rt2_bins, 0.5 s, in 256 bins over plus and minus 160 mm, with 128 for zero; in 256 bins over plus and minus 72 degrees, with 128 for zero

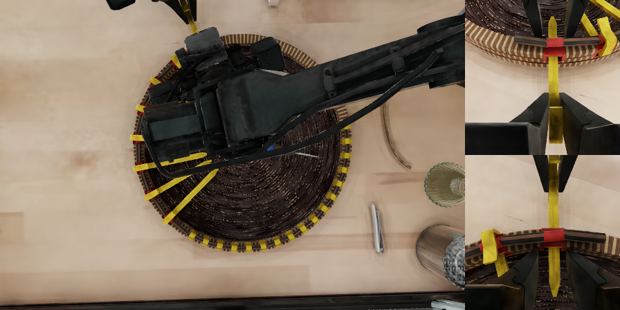R 12 25 42, 57 23 -79, 37 -93 0, 20. L 77 50 49, -59 -24 -77, -37 93 -1, 7. Camera -127 -4 701, 0 -1 -100, -2 -100 1

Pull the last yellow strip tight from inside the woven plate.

0 128 128 129 128 128 128 255 119 125 129 128 128 128 255
